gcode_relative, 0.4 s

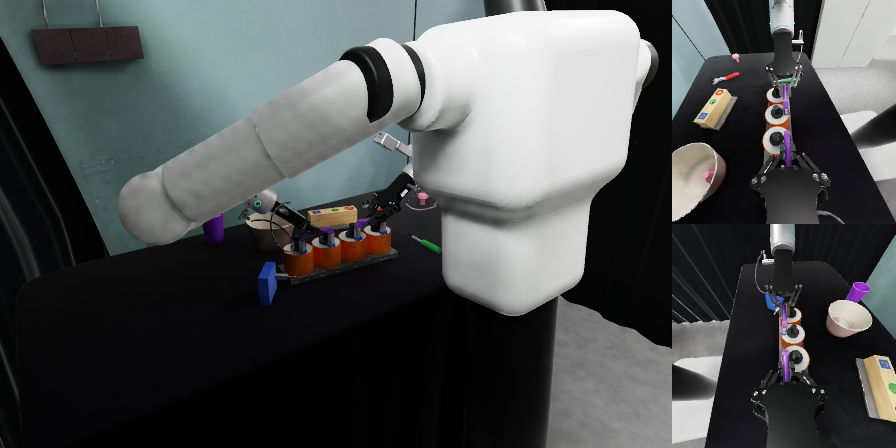R 403 -41 113, 3 79 -62, 100 -2 2, 12. L 407 101 114, -2 -77 -63, -100 4 -2, 12. Camera -438 532 525, 80 -46 -39, -50 -87 -1

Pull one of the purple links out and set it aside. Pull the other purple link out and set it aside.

T1 G91 G1 X0.8 Y-0.1 Z18.2 A0.0 B0.0 C0.0 S0.0
T2 G91 G1 X-0.5 Y0.1 Z16.7 A0.0 B0.0 C0.0 S0.0
